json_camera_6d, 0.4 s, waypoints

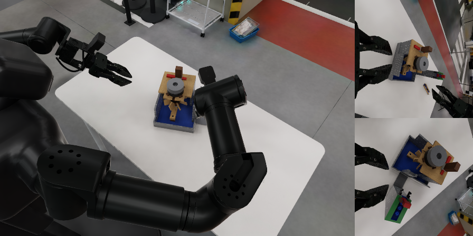R 114 -18 984, -6 13 99, 96 -27 9, 43. L -202 -162 1049, 77 32 56, 6 82 -56, 26. Camera 976, -1 -56 -83
{"right": {"position": [0.114, -0.018, 0.984], "rotation": [-0.282, -0.953, 0.113, 0.958, -0.272, 0.091], "gripper": 0.043}, "left": {"position": [-0.202, -0.162, 1.049], "rotation": [0.641, -0.468, -0.608, 0.065, 0.823, -0.565], "gripper": 0.026}}

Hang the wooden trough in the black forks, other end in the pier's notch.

{"right": {"position": [0.224, 0.091, 0.997], "rotation": [-0.530, -0.806, 0.263, 0.842, -0.466, 0.271], "gripper": 0.044}, "left": {"position": [-0.202, -0.162, 1.049], "rotation": [0.641, -0.469, -0.608, 0.065, 0.822, -0.566], "gripper": 0.026}}
